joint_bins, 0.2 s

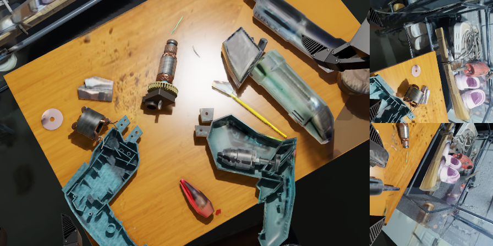R joints 29 -28 -22 -142 -3 47 44, 390 -298 257, 72 38 -58, 57 -80 19, 89. L joints 58 11 4 -142 6 26 -3, 262 229 140, 80 -13 -58, -16 -99 0, 94. Camera 177 -2 1037, 16 -6 -99, -36 -93 0

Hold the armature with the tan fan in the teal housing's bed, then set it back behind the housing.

126 107 142 142 130 105 130 226 128 128 128 128 128 128 128 255
